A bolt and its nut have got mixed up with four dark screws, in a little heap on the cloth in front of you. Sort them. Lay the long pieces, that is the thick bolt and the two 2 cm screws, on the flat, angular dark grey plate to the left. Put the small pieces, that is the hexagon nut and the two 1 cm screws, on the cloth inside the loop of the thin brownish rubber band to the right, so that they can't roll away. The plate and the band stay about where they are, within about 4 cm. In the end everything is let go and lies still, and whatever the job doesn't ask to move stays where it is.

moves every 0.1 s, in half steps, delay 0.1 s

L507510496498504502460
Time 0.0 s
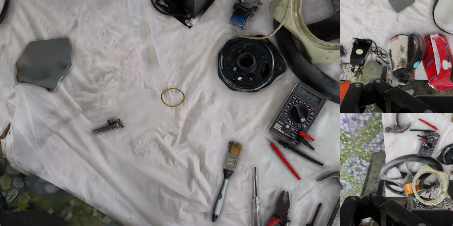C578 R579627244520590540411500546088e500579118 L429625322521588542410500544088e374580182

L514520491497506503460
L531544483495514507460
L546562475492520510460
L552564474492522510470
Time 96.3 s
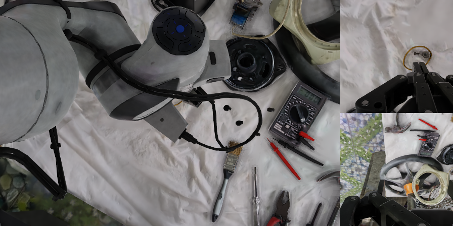C578 R579627244520590540411500545088e500579118 L506714309500600501421499561004e440566261

L518522496
L517522494
L517522494
L517522494
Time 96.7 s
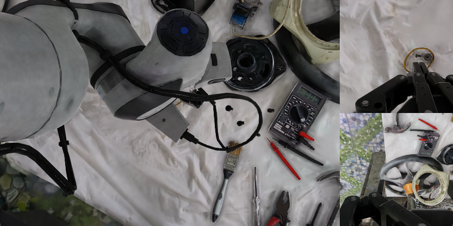C578 R579627244520590540411500545088e500579118 L506717309499600501421498561004e442568262

L516516497
L516510497
L516506497
L516504497
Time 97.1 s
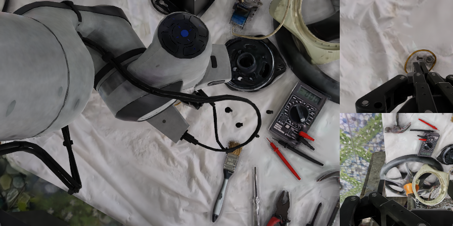C578 R579627244520590540411500545088e500579118 L506719309498600501421498561004e444569263

L516502497
L513504495
L509504496
L504502499
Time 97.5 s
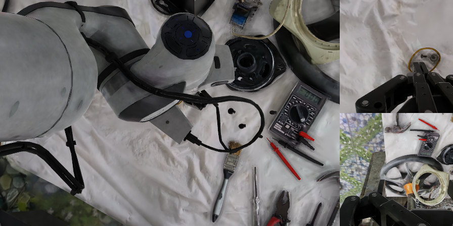C578 R579627244520590540411500545088e500579118 L508719308499600501421499561004e444569263

hold
hold
L498498498
L497498497
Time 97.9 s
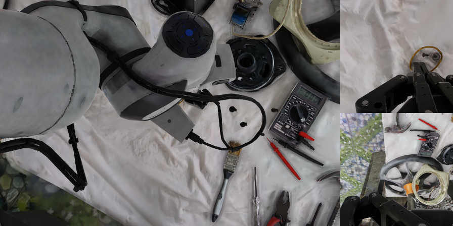C578 R579627244520590540411500545088e500579118 L509719309499600500420499560004e444569263

L499498494
L497498497
L497498497
L498498498
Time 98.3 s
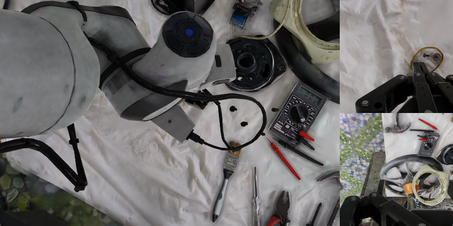C578 R579627244520590540411500545088e500579118 L509719309499600500420500560004e444569263

hold
hold
hold
hold
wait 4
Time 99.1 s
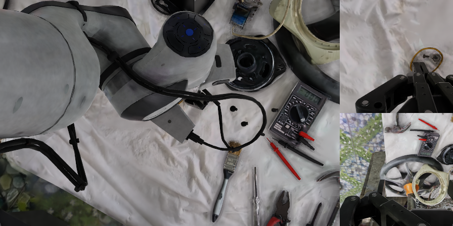C578 R579627244520590540411500545088e500579118 L509719308499600500420500560004e444569263

hold
L498498498500500500514
L498498498500500500509
L498496500500500500509
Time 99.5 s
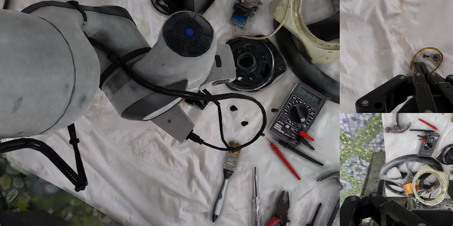C578 R579627244520590540411500545088e500579118 L509719308499600499420500560009e444569263

L498496500
L498484500500496500500
L498472500500492500500
L494436501500480500527
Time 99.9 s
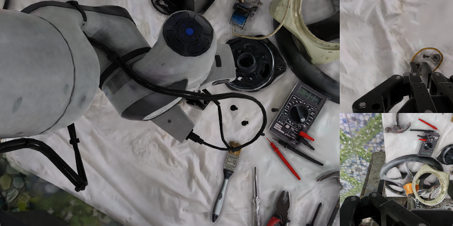C578 R579627244520590540411500545088e500579118 L509719308499600499420500560013e444569263

L490404502502470500527
L467378507502460500526
L447362510504452499513
L422362509502450500500
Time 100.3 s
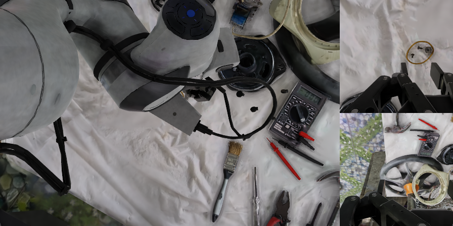C578 R579627244520590540411500545088e500579118 L507704311499600498412500547040e435563258

L405366507502448500500
L405378505502450500500
L409390504504452499500
L427418504504462501500
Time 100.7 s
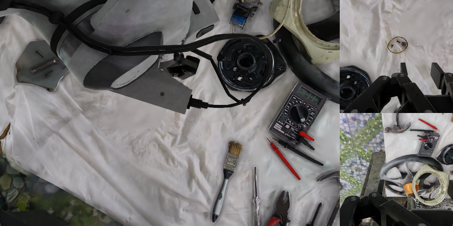C578 R579627244520590540411500545088e500579118 L496685312500600497403501525040e421556250

L442442505504472501500
L461472507507482503500
L473492508507488503500
L481502508507492505500
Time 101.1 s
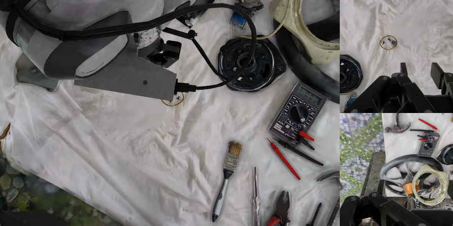C578 R579627244520590540411500545088e500579118 L491677312501600497401502516040e412553245

L484506510507492505500
L486504511507494505500
L486502511507494505500
L488502511507494503500
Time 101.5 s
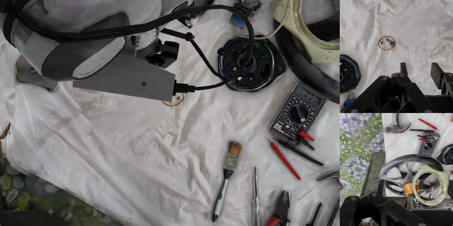C578 R579627244520590540411500545088e500579118 L490677312500600497401501515040e412553245

L492500508504496501500
L497500505
hold
hold
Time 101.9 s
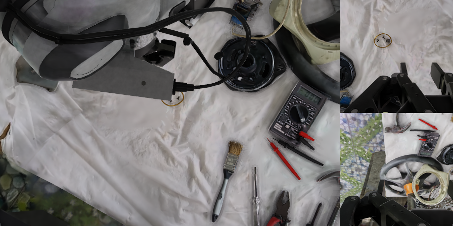C578 R579627244520590540411500545088e500579118 L488678313499600499401499513040e412553245

hold
hold
hold
hold
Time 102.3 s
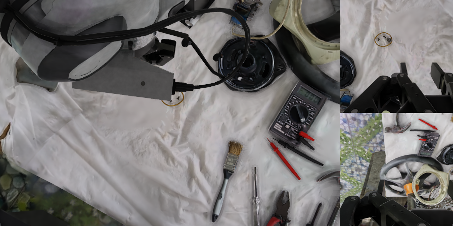C578 R579627244520590540411500545088e500579118 L488677313500600499401500513040e411553245

hold
hold
hold
hold
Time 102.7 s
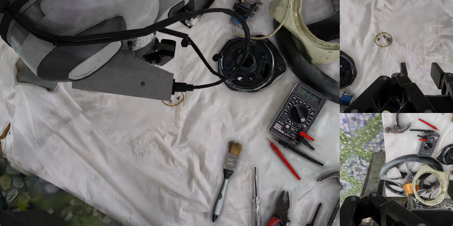C578 R579627244520590540411500545088e500579118 L488677313500600499401500513040e411553245

hold
hold
hold
hold
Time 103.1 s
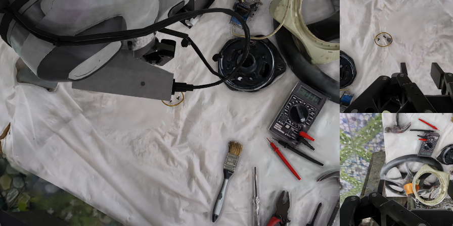C578 R579627244520590540411500545088e500579118 L488677313500600499401500513040e411553245

hold
hold
hold
hold
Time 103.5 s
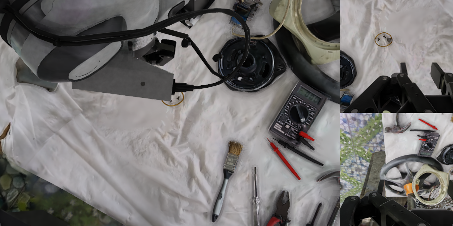C578 R579627244520590540411500545088e500579118 L488677313500600499401500513040e411553245

done
